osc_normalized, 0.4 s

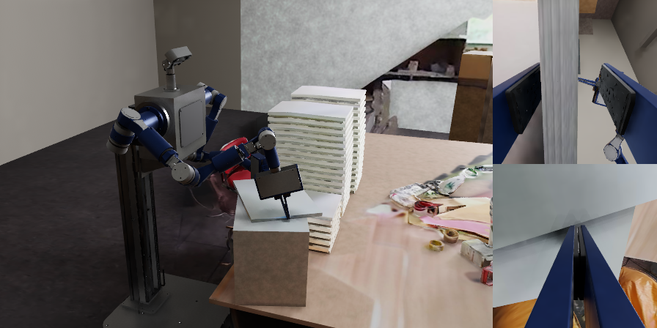R 584 -263 333, 26 8 -96, 92 29 27, 0. L 438 52 316, 72 -69 0, 0 0 100, 48. Camera 941 -1680 1054, -32 88 -34, 94 34 0

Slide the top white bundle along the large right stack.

[-0.066, 0.001, 0.176, 0.016, -0.050, 0.053, 0.70, 0.000, 0.000, 0.000, 0.000, 0.000, 0.000, -0.10]
